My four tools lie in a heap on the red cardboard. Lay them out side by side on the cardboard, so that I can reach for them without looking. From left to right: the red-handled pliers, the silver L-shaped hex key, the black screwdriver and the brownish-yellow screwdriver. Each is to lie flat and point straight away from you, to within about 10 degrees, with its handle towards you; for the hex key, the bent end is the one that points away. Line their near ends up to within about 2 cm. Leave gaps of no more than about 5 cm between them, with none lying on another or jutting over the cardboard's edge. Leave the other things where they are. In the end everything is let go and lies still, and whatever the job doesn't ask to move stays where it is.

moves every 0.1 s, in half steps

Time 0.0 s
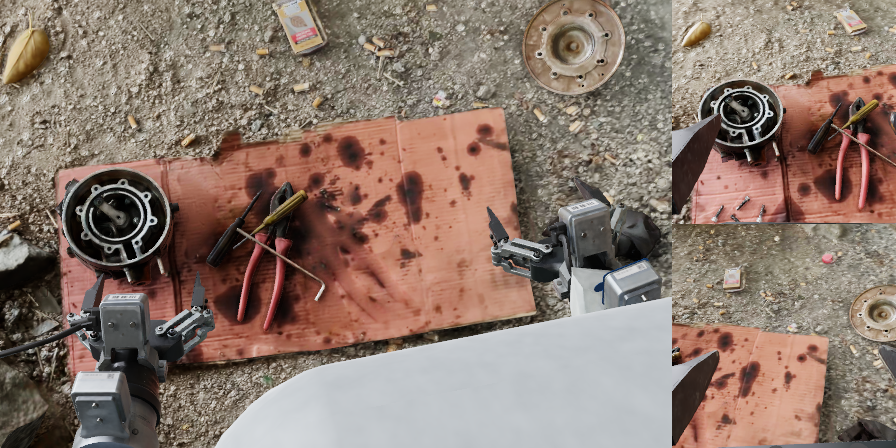C576 R555739318474556578595498532101e606667180 L452742297499558582600499502102e454668151

L514520504490508501460
L529538508480518502460
L539546515475524505460e434540548
L542552515475526507460e430544560
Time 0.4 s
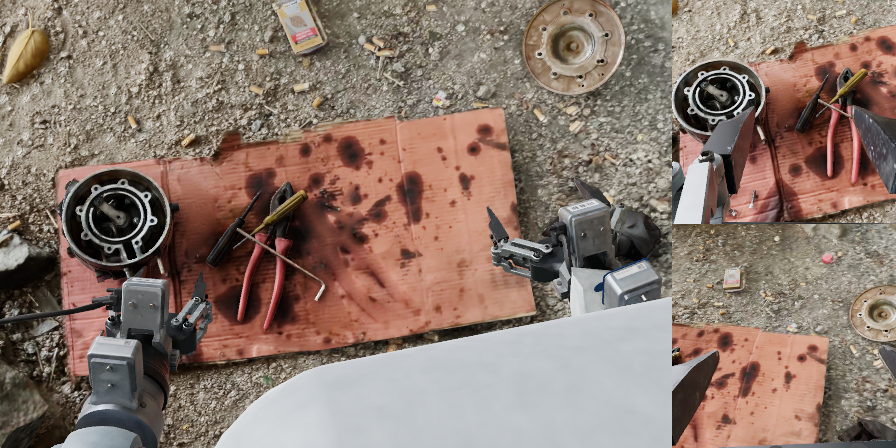C576 R555739318474556578595498532101e606667180 L458750298507569572599501489057e446673158

L544554515475526507460
L544556515473528507469
L542554517473528511484
L540554517474526513495
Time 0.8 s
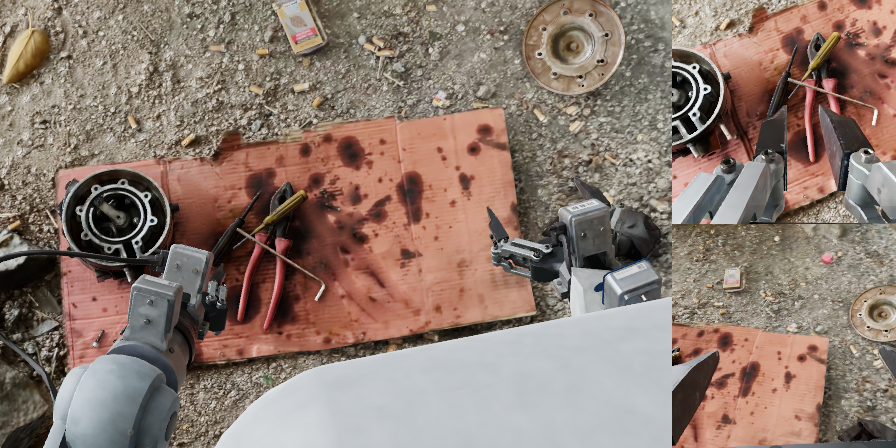C576 R555739318474556578595498532101e606667180 L466759301515580558597501475021e430680172

L536566504471532521500e277456741
L534570502471534523500e351454752
L529566510473534523500e416458744
L526562517477534525500e464460733
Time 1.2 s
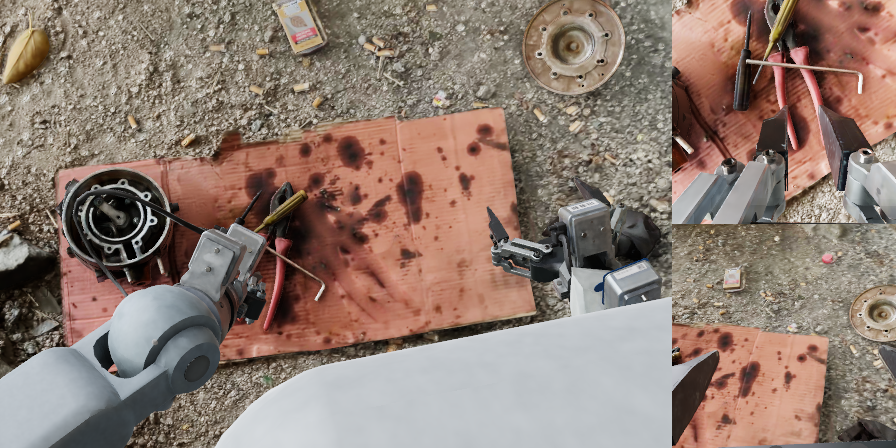C576 R555739318474556578595498532101e606667180 L477772301515592536588504453020e399673221

L524560521479532526500
L528556521481530524500
L510534515490518517500e525466628
L504528517494516515500
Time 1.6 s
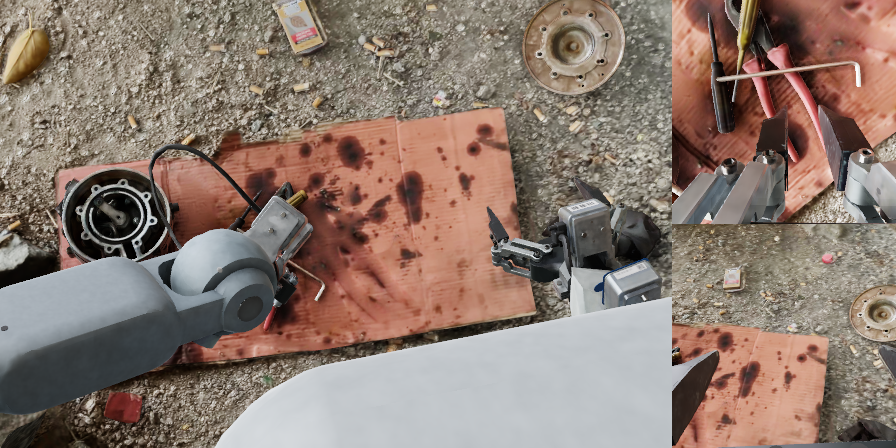C576 R555739318474556578595498532101e606667180 L482781304508597523578508438020e403667256

L509536509490518515500
L521534513490518513500e556476603
L503520512495510511500e537472575
L499516512497508510500
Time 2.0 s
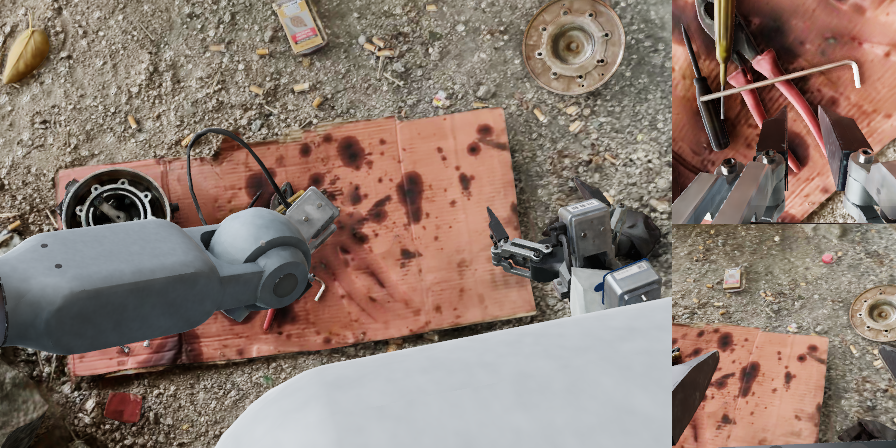C576 R555739318474556578595498532101e606667180 L486786305503599516571510430020e412663271

L503518506495508509500
L509518505495508507500e539486547
L505514507497508508500e537482547
L501512508497506508500
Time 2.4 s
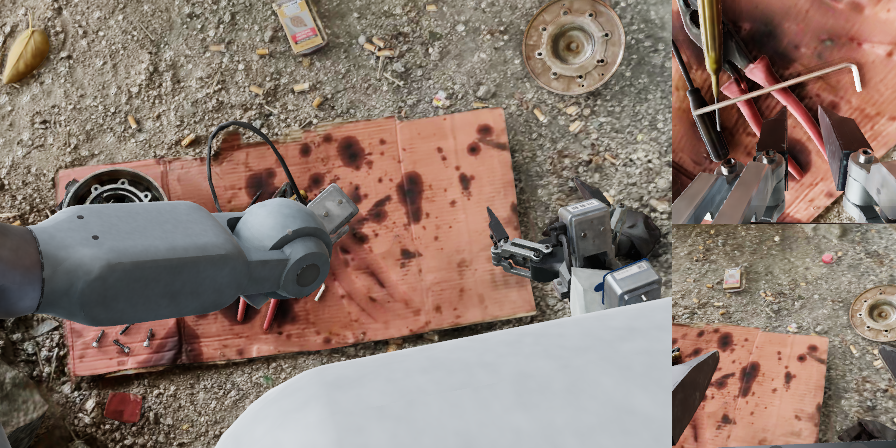C576 R555739318474556578595498532101e606667180 L488789306498599513567511426020e419661279

L503512506497506506500
L505514505497506506500e536482537
L503512504497506506500e537474543
L499504510499550508500
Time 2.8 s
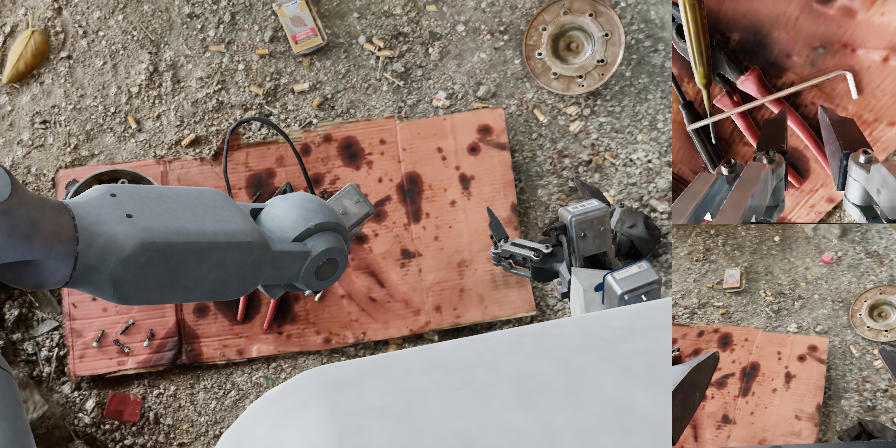C576 R555739318474556578595498532101e606667180 L490791306497599511558511419020e427657287

L493502505497594512500
L488500501494610515500e589408583
L485498504496610516500e602412575
L481498508498610516500
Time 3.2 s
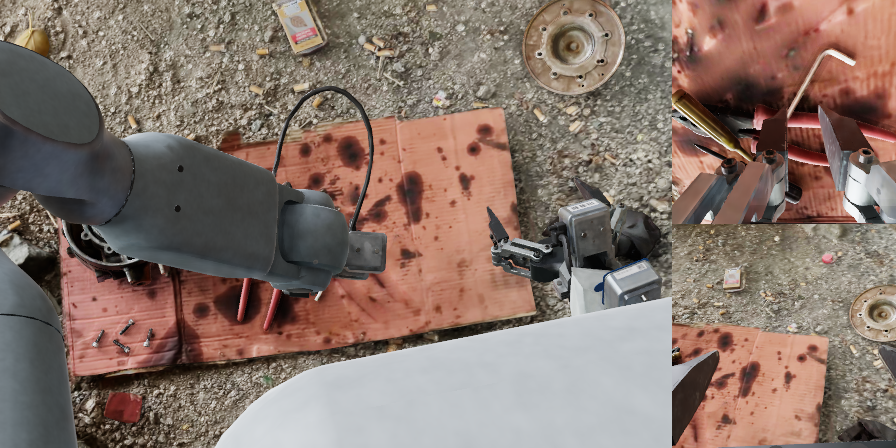C576 R555739318474556578595498532101e606667180 L491792307497599511484510402020e442642300

L481500504496608516500
L488500501497564512500e535478512
L488500501499516506500e500498500
hold
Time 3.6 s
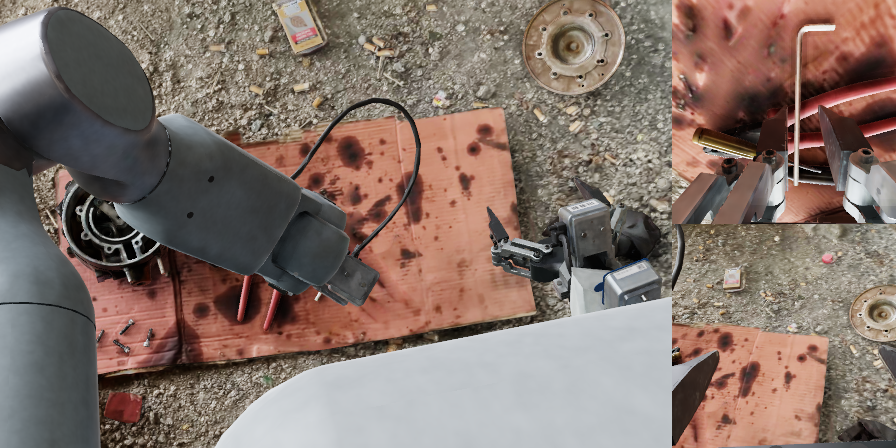C576 R555739318474556578595498532101e606667180 L489791307495599511448507415020e451637304

hold
hold
L500518502498500500500
L499530506
L499532508498500500500e482540486
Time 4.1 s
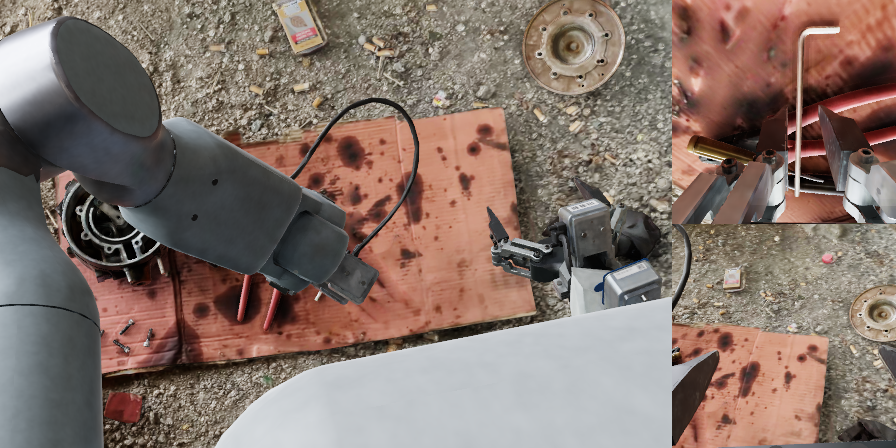C576 R555739318474556578595498532101e606667180 L489795307495599510448506415020e451640303

L499526506e474540483
L502518504
L504514502
L500514502e483524488
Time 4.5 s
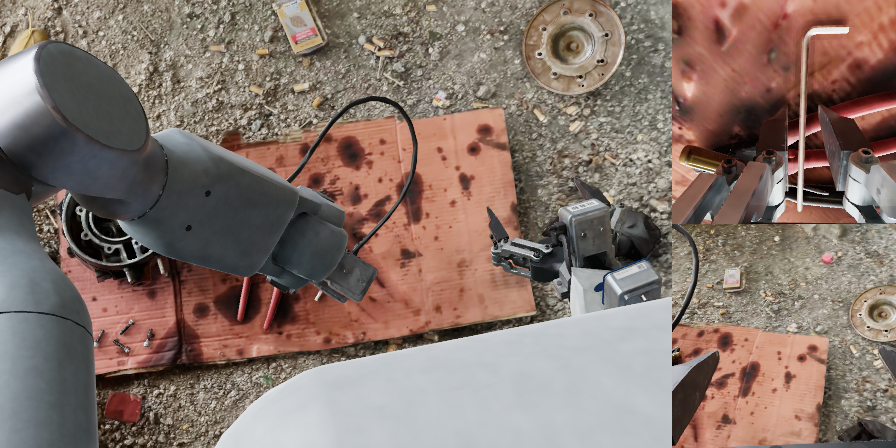C576 R555739318474556578595498532101e606667180 L489799308495599510448506415020e448645300

L500514500e478528483
L498516500
L502516502
L500510502
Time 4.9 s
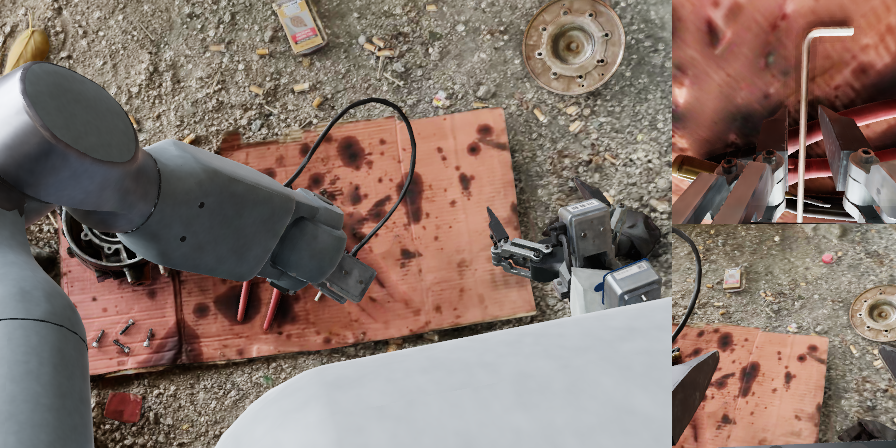C576 R555739318474556578595498532101e606667180 L489801308495599510449506414020e446649298

L502504500498500500481e485514490
L502502500498500500481e485512490
L500502500498498500488
hold
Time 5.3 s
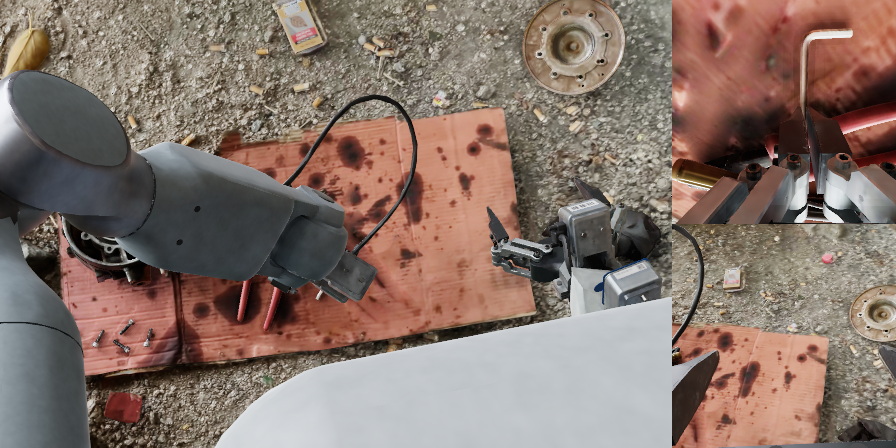C576 R555739318474556578595498532101e606667180 L489802308495600509449505414004e444651297

hold
hold
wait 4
L500480500
L500462500
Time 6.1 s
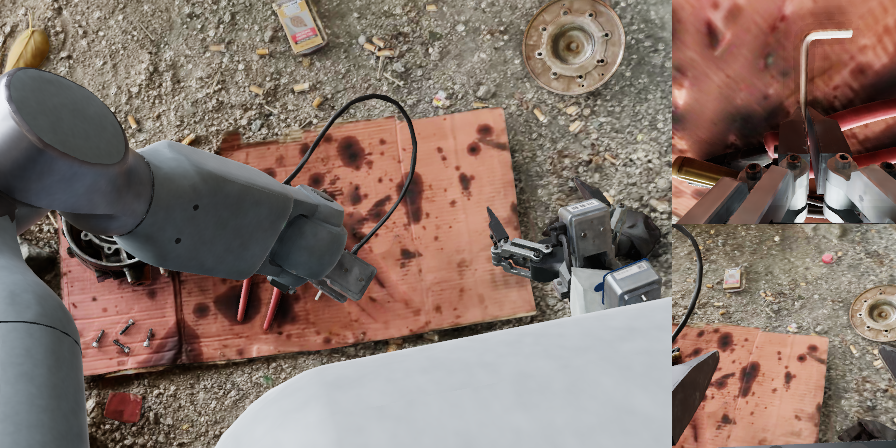C576 R555739318474556578595498532101e606667180 L489800308495600508449505414004e443649297

L502438500
L504424498e457456503
L504448498503454494498e427510471
L508480497505406491498
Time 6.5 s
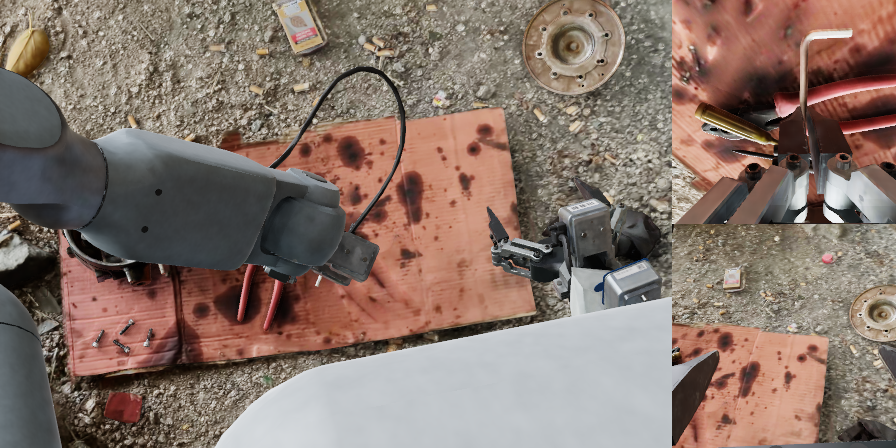C576 R555739318474556578595498532101e606667180 L488789309495599509468507405004e434645296

L509500489503390488498
L504496502507384491498
L491496507507370493498
L490498501507362491498
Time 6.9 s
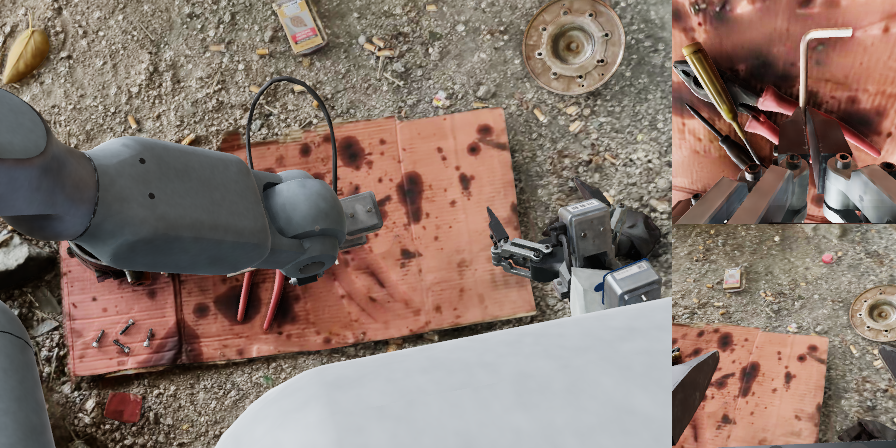C576 R555739318474556578595498532101e606667180 L490789309497599510529510405004e432648294

L498500496501396492498e459552455
L509502493495436491498e495516489
L516498514499462494498
L510500515498464496498
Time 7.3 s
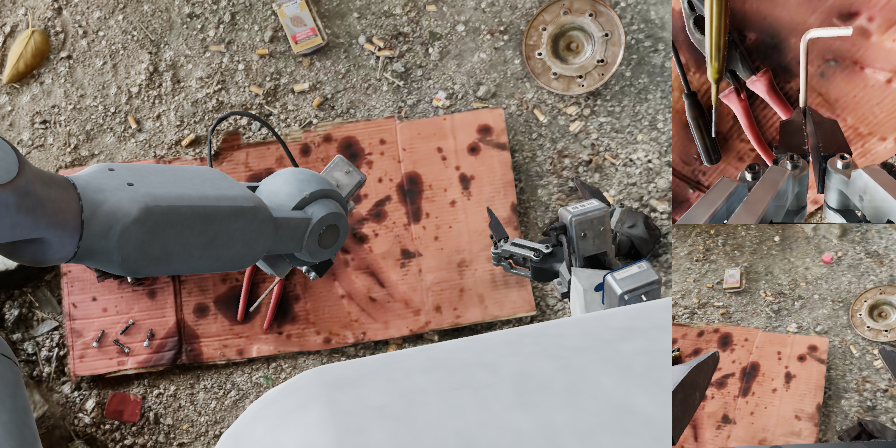C576 R555739318474556578595498532101e606667180 L491790309497600507577507437004e427655288

L513502510497464494498
L511504509497464494498e504500502
L511502511499464494498e504498502
L510500513501466494498
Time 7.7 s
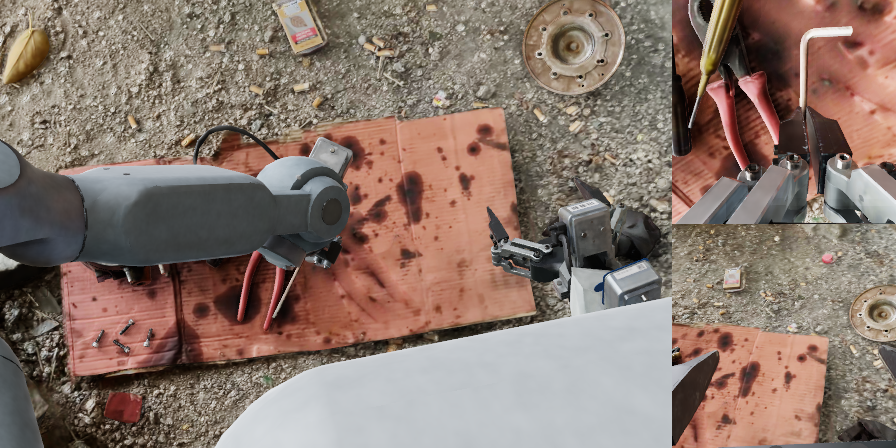C576 R555739318474556578595498532101e606667180 L493791311500600505591502459004e427657287

L513502510499464492498
L511504507499464494498
L511504509501464494498
L513504508501464492498
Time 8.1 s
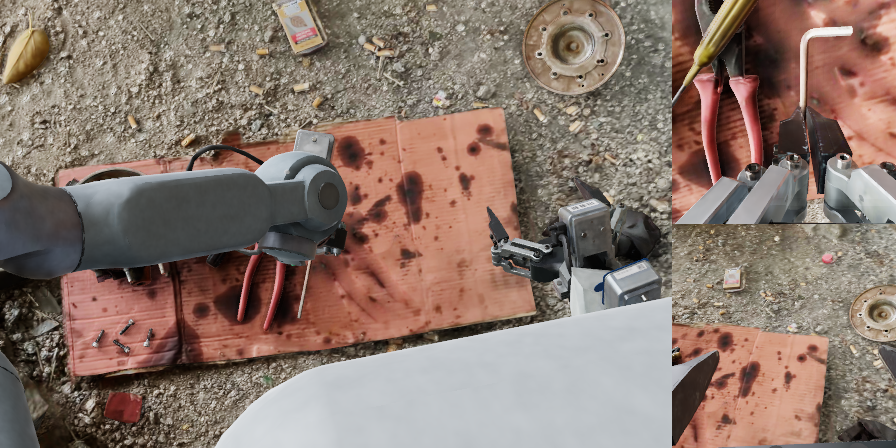C576 R555739318474556578595498532101e606667180 L495792312504600505599497484004e426661284

L511506507499464492498
L511506507501464494498
L513510510503464494498
L513512506501464492498e496536467
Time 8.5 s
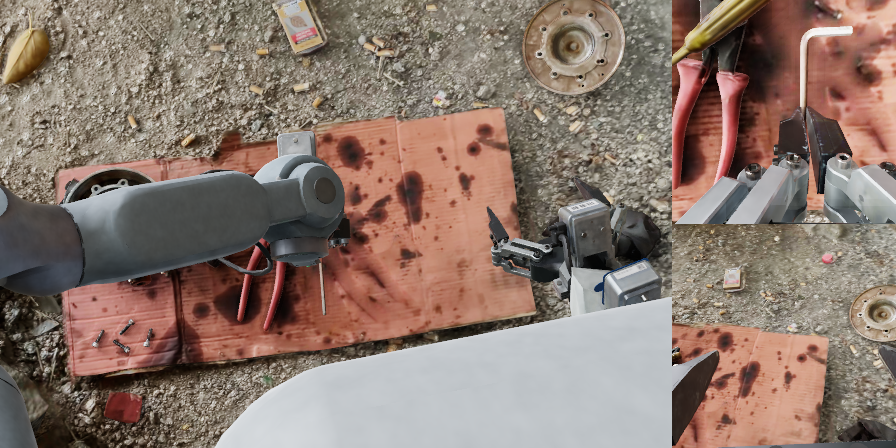C576 R555739318474556578595498532101e606667180 L497794314507599508599493510004e425665280

L509520505501474494498e502536470
L506526503500484496498
L506524501500490498498
L506518503500492498498
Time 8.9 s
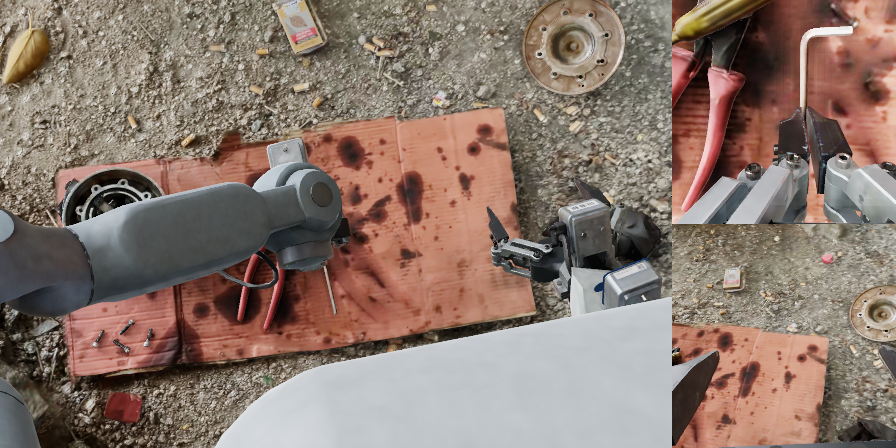C576 R555739318474556578595498532101e606667180 L498799314507599509597491522004e426670276

L506512503500494498498
L506510503
L506510503
L506512501
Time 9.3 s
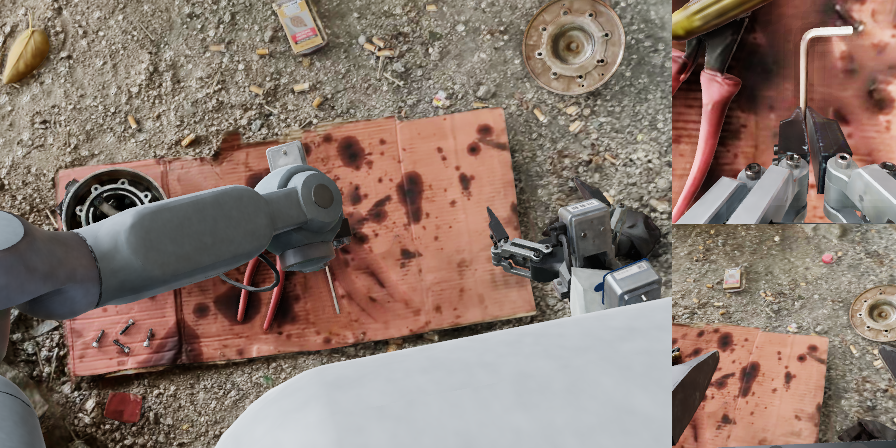C576 R555739318474556578595498532101e606667180 L498801315508599509597490524004e427672275

L504514500
L504508500e503512490
Le499508492
L504498498
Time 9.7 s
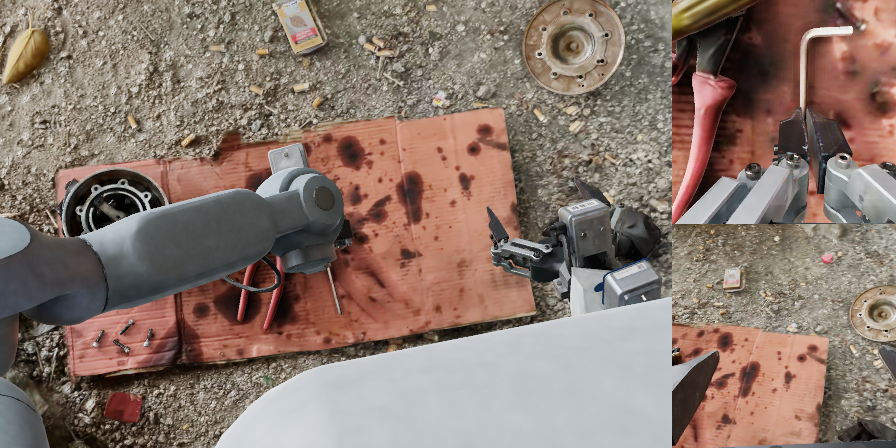C576 R555739318474556578595498532101e606667180 L498803315508599509597490524004e428674274

hold
hold
L502498500500500500514
L502498500500500500513
L502498500500500500510
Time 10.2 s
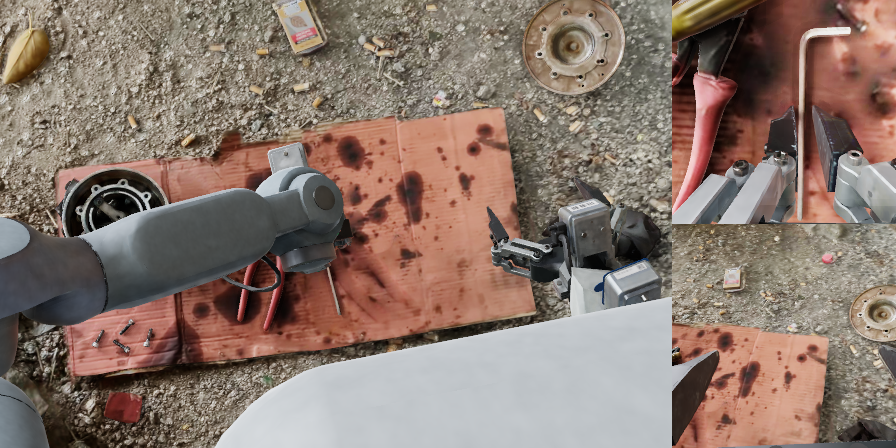C576 R555739318474556578595498532101e606667180 L498803315508599509597490524013e428673274

hold
hold
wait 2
L498476498
L497452496
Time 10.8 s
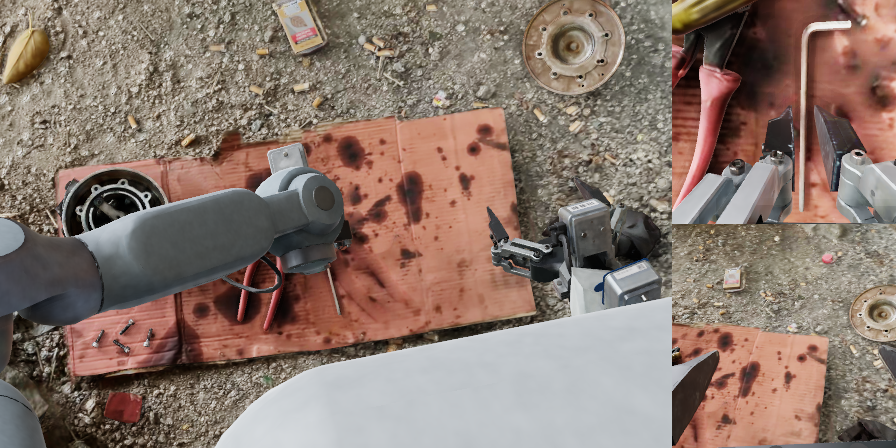C576 R555739318474556578595498532101e606667180 L498800314507599509597491524015e427672275

L496440503500510500500
L497442508500520502500
L492462513499530506517
L490480515499536508517e502484516
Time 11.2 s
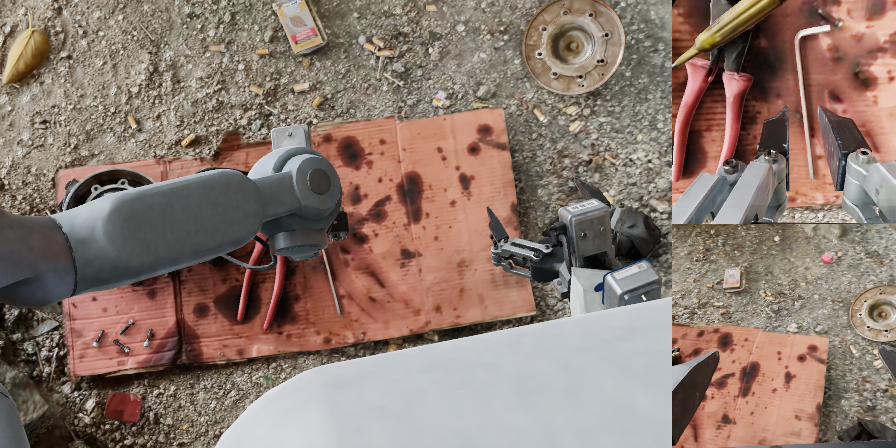C576 R555739318474556578595498532101e606667180 L496791315506600507600494508024e423667278

L488490517499536508512e508488515
L486492518499534508500
L485494522501536508500
L485496520501536508500
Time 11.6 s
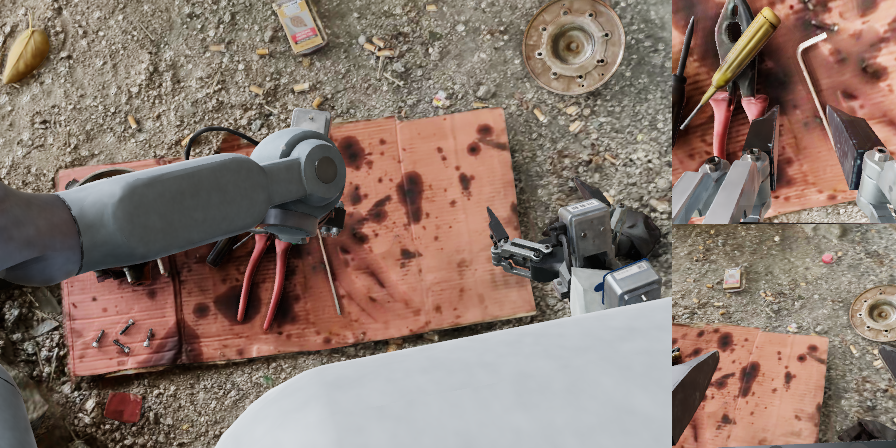C576 R555739318474556578595498532101e606667180 L494789318502600505598499481031e425663282

L486498518501536508500
L487498521501536508500
L485498520503536508500e524462537
L485498520503536508500e525456541
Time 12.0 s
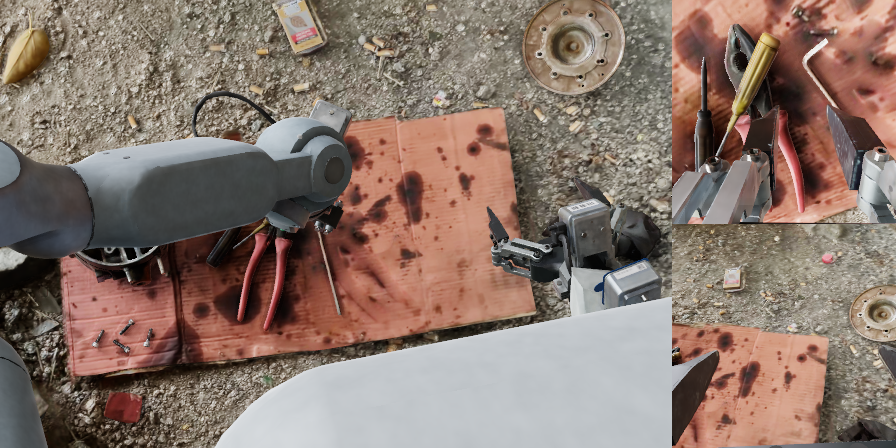C576 R555739318474556578595498532101e606667180 L492789321498600506590504456031e429658287

L481498520505538511500
L481498520505536511500
L489500509501520506500
L493500511502518504500e523466527
